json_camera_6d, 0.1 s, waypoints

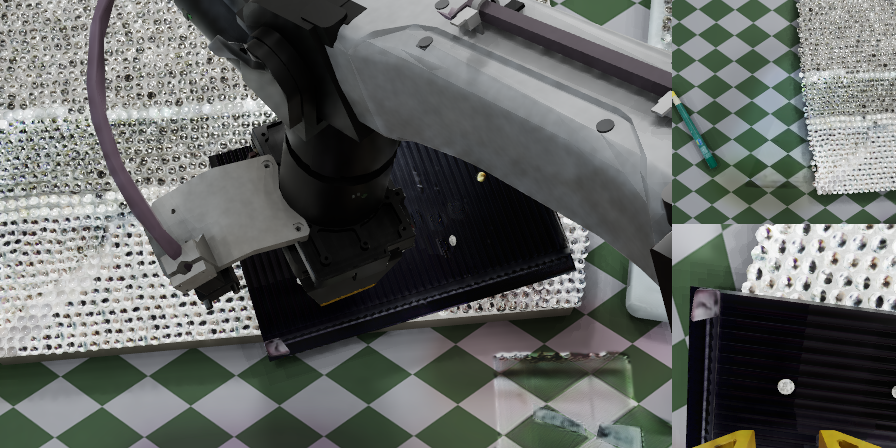R -11 17 698, -11 46 88, -42 -82 38, 21. L -267 -88 471, 0 -9 100, 100 -2 0, 94. Camera 718, -1 -38 -93
{"right": {"position": [-0.011, 0.017, 0.698], "rotation": [-0.899, 0.335, -0.281, -0.425, -0.823, 0.377], "gripper": 0.021}, "left": {"position": [-0.267, -0.088, 0.471], "rotation": [-0.022, -0.996, -0.089, 1.000, -0.022, 0.001], "gripper": 0.094}}

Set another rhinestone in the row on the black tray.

{"right": {"position": [-0.016, 0.021, 0.700], "rotation": [-0.894, 0.340, -0.292, -0.433, -0.825, 0.364], "gripper": 0.020}, "left": {"position": [-0.267, -0.089, 0.471], "rotation": [-0.022, -0.996, -0.090, 1.000, -0.022, 0.001], "gripper": 0.094}}
